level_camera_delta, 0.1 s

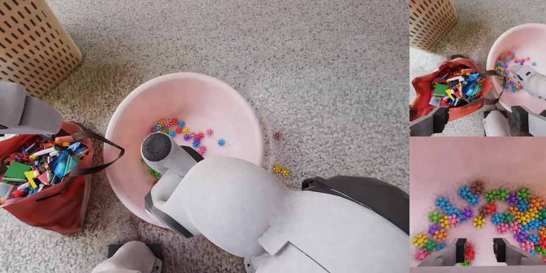R -106 787 120, 0 100 0, -61 0 79, 33. L -354 430 133, -2 100 -1, 100 2 1, 77. Camera 871, 0 96 27, 100 0 0

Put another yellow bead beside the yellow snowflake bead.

R500500500500500500501 L500500500
